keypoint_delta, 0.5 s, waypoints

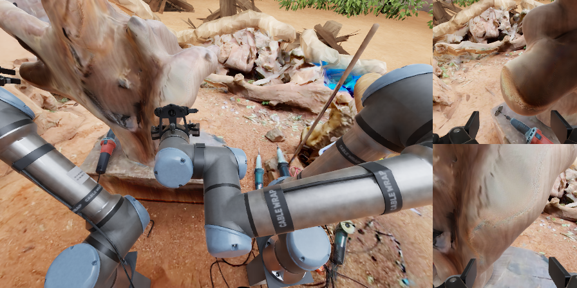R -110 438 477, -14 43 89, 99 0 16, 88. L -772 425 697, 61 50 61, 70 1 -71, 88. Camera 891, 5 74 67, 100 -6 0

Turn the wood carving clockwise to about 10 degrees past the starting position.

R500500500 L496497498497500502503500496
